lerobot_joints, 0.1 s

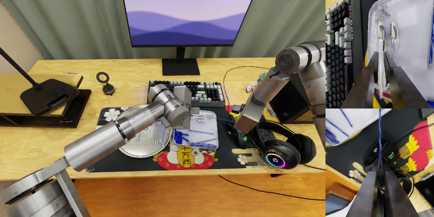R joints 155 -91 -109 -55 12 116 -39, 569 -230 77, 5 -9 -99, 81 -58 9, 1. L joints -133 -106 148 -54 -26 57 45, 641 -52 33, 34 -45 -82, -90 8 -42, 8. Camera 287 71 567, 58 0 -81, 1 -100 0
{"right_j1.pos": 154.7, "right_j2.pos": -91.2, "right_j3.pos": -108.7, "right_j4.pos": -55.0, "right_j5.pos": 12.0, "right_j6.pos": 116.2, "right_j7.pos": -39.3, "right_grip.pos": 1, "left_j1.pos": -132.6, "left_j2.pos": -106.4, "left_j3.pos": 147.6, "left_j4.pos": -54.5, "left_j5.pos": -25.5, "left_j6.pos": 57.1, "left_j7.pos": 44.8, "left_grip.pos": 10}

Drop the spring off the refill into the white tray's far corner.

{"right_j1.pos": 154.7, "right_j2.pos": -91.2, "right_j3.pos": -108.7, "right_j4.pos": -55.0, "right_j5.pos": 12.0, "right_j6.pos": 116.2, "right_j7.pos": -39.3, "right_grip.pos": 0, "left_j1.pos": -132.3, "left_j2.pos": -106.4, "left_j3.pos": 147.6, "left_j4.pos": -54.3, "left_j5.pos": -25.3, "left_j6.pos": 56.7, "left_j7.pos": 44.9, "left_grip.pos": 28}
